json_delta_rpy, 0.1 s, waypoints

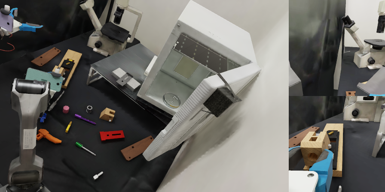R 433 74 66, 86 47 -18, 48 -88 0, 44. L 516 350 234, 98 16 11, 16 -99 2, 148. Camera -174 -509 867, 74 13 -66, 47 -80 37

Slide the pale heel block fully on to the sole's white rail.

{"right": {"position": {"x": -0.2, "y": -0.2, "z": -1.5}, "grip": 0.39}, "left": {"position": {"x": 0.0, "y": 0.0, "z": -0.7}, "rotation": {"roll": 0.1, "pitch": -0.2, "yaw": 0.1}}}
